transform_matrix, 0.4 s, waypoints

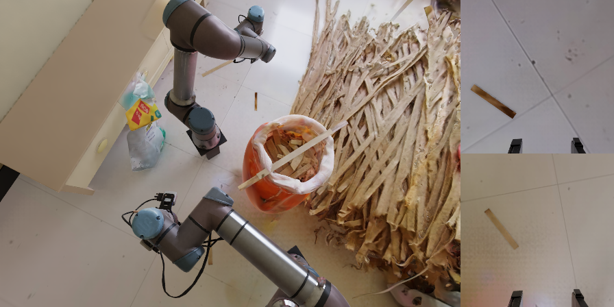R -299 66 572, 0 0 -100, -38 93 0, 46. L 455 658 320, -1 0 -100, 1 100 0, 46. Camera -113 -28 1490, 14 22 -97, 85 -53 0
right matrix: -0.926 -0.379 -0.001 -0.299 -0.379 0.926 -0.003 0.066 0.002 -0.002 -1.000 0.572; gripper: 0.046
left matrix: -1.000 0.007 -0.008 0.455 0.007 1.000 -0.001 0.658 0.008 -0.001 -1.000 0.320; gripper: 0.046

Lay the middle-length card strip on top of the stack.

right matrix: -0.926 -0.378 -0.001 -0.300 -0.378 0.926 -0.001 0.066 0.001 0.000 -1.000 0.573
left matrix: -1.000 -0.003 -0.007 0.452 -0.003 1.000 0.000 0.787 0.007 0.000 -1.000 0.190
